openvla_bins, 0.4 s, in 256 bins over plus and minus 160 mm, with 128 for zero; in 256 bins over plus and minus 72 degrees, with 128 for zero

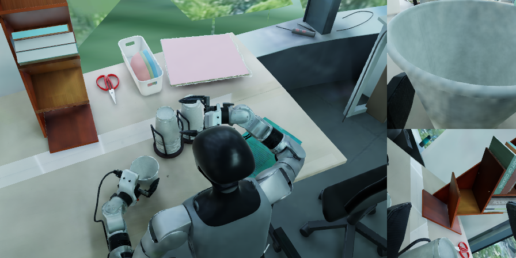R -31 -35 1110, -100 2 0, -2 -98 -22, 83. L -148 145 1238, 49 -56 67, 87 37 -32, 78. Camera 1117, 1 -63 -77

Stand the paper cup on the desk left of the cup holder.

128 128 128 128 128 128 255 129 129 128 128 128 128 214
